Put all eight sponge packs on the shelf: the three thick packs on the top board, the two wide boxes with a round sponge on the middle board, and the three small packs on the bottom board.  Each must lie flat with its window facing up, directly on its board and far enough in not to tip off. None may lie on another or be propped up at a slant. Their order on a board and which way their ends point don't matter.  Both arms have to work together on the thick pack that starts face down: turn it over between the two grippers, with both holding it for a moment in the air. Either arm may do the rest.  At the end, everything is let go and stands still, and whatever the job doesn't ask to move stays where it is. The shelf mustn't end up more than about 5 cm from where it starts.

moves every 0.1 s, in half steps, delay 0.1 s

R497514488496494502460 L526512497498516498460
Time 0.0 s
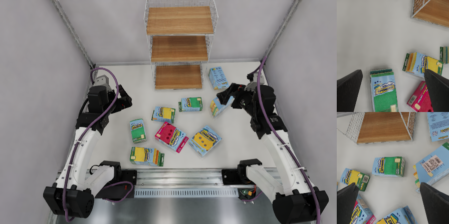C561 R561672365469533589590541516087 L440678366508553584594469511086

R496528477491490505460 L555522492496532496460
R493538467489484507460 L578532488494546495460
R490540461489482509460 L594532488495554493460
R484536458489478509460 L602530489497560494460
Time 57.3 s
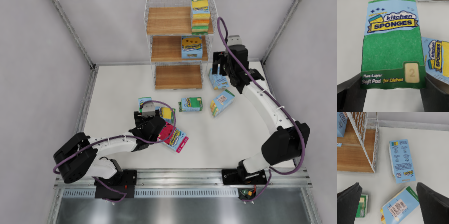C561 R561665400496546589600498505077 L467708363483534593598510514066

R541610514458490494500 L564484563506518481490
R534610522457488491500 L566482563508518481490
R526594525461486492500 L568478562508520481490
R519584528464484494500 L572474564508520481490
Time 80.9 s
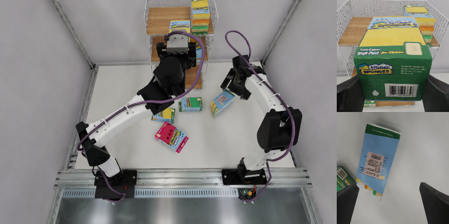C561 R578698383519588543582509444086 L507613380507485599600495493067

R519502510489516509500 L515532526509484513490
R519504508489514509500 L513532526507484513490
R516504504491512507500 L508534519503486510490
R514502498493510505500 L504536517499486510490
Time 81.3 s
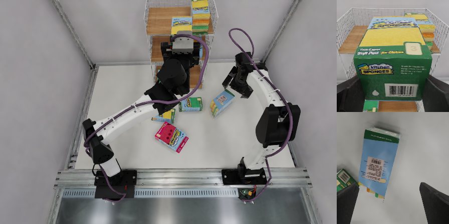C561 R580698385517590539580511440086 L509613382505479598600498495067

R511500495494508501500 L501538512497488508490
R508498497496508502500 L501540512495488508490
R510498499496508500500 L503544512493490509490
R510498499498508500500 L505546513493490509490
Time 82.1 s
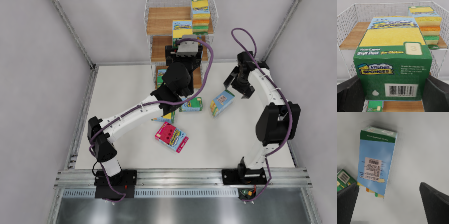C561 R581698385517591537577510437086 L510619384501481598600503500067

L494488497
L494490497
L496492498
L496492498
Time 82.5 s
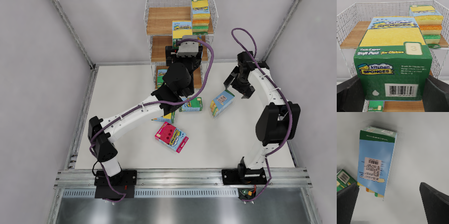C561 R581698385517591537577510437086 L509618384500481598600502501067

L496492498
L496492498
L496494498
L496494498
L496494498
R497506506498502498500 L497504526504500498490
R493514511498506496500 L500514554508500497490
R493514511498506496500 L502516559508502499490
R491518511496508496500 L510522577506502501490
R485514512498508496500 L527528587502506504490
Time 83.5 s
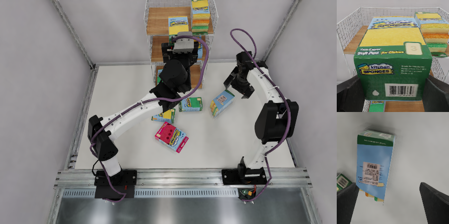C561 R582700386520592534575508435086 L505618390496477597600500504067

R485512512498506496500 L534524582500508504490
R483514510498508496500 L533512586502510500490
R485516510498508496500 L523504589500510500490
R487514509498508496500 L519500583502508498490
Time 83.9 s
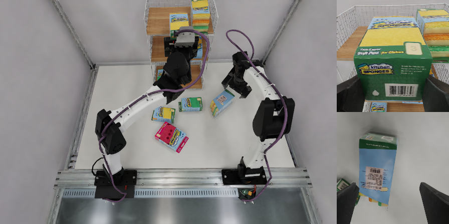C561 R580703388523591533573506432086 L507620402497477597600501503067

R485516508496508496500 L521508585500508500490
R485514508496508496500 L526516581498508502490
R485512508496508496500 L526518577498508502490
R485514506496508496500 L525522567496508504490
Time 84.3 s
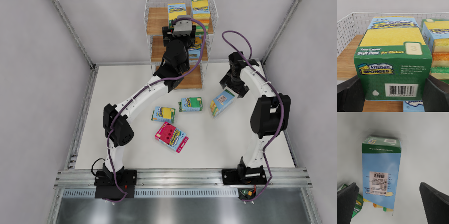C561 R579705390526591531571504430086 L507620415497476597600500504067

R487514505496508496500 L522526555496508504490
R488514503496508496500 L519522546496508502490
R490512501496506496500 L514518536498506500490
R490510499496506496500 L513516532
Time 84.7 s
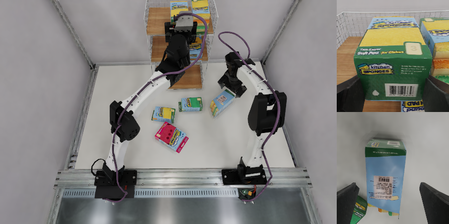C561 R577707392529591529568502427086 L508622421499477597600502502067

R490508499496506496500 L513516528
R490508501496504498500 L513516530
R488508501496504498500 L513518530
R490510499496504498500 L511518531
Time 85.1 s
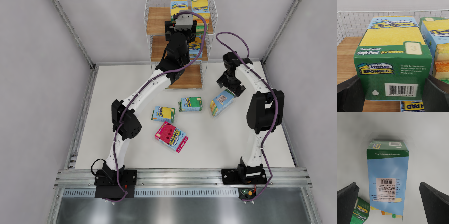C561 R577708393530591528567501425086 L509623423499477597600501501067

R490508497496504496500 L511518527
R490506495 L512514521
R493502493 L510510515
R493502493 L511508513
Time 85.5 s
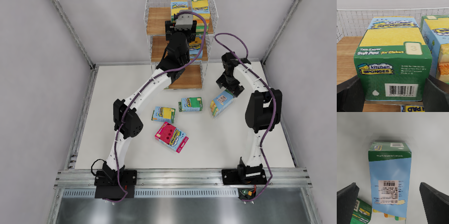C561 R576709394532591527565500424086 L509624425499477597600502501067

R495502493 L509506513
R495502493 L509508513
R496500496 L509510511
L505512509
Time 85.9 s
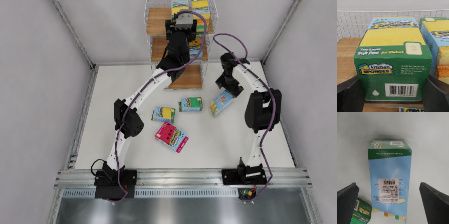C561 R576709393532591527565499424086 L510624426500477597600501500067

L504506504
L500500500
hold
hold
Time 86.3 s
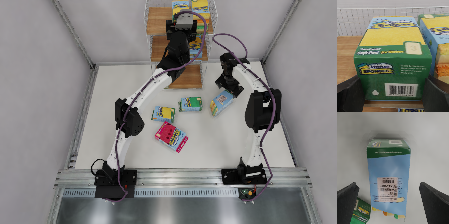C561 R576709393533591526565498424086 L510625427501477597600501500067

R500508500 L500500500500500500514
R500516500 L500500500500500500511
R500524500 L500500500500500500510
R500532500
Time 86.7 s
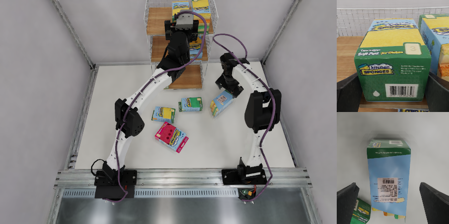C561 R576709393533591526565499424086 L510625427500477597600501500077

R500538500 L500490484
R500540500 L499480468
R500538502 L498476439
R500536502 L493472413
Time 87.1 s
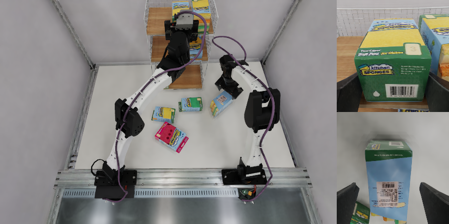C561 R576713393533591526565498424086 L510625426501478598600501499077

R500530502 L492468407
R500530500 L487472400501498492500
R500530500 L476486403499498486500
R500530500 L468504408496498483500
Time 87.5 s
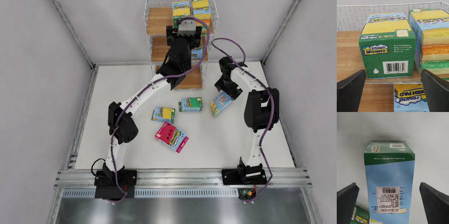C561 R576716393533591526565498424086 L512625413505480598600502496077

R500530500 L468514408494500477500
R500530500 L470520408495502471500
R500532498 L470530408493502469500
R500532498 L471536410491502469500
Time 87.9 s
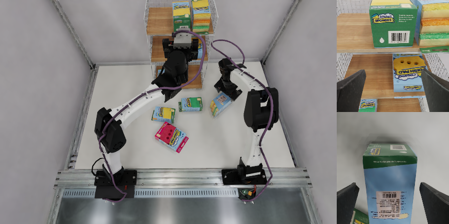C561 R576718393533591526565498424086 L509631401507485599600496493077

R500532498 L473538411491502467500
R500530498 L473540413491504467500
R500530498 L471544412491504467500
R500530498 L471544414489504467500
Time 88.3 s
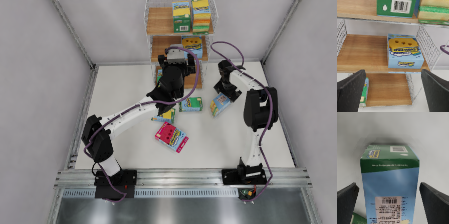C561 R576721393533591526565498424086 L507639389510490599598484489077

R500530498 L471546414489502467500
R500532498 L473546415489502469500
R500532496 L473552415489502469500
R500530496 L472552421489502471500
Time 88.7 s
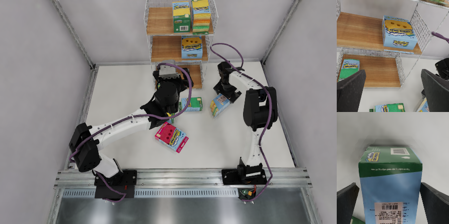C561 R575724393533591526565498424086 L505647376514495599594471485077

R500526496 L474538441490498477500
R500522498 L475532451492498479500
R500522498 L478532459494496483500
R500522496 L478542459493498487500
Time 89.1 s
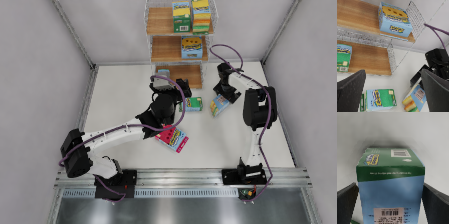C561 R575725393533591526565499424086 L504651368516497599590460484077

R501522494 L480536462493498489500
R501522494 L479526468495496489500
R501520494 L479520472495496491500
R501520494 L479522474497496494500
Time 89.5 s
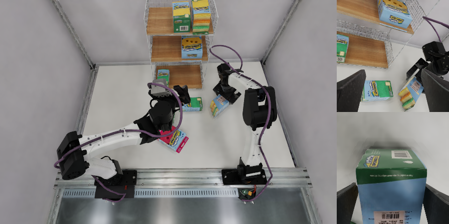C561 R575726394533591527565499424086 L503654364518498598588455483077

R501518494 L478526476496496496500
R501518494 L478530476496496498500
R501518494 L480528478496496498500
R501518494 L482522482496494498500
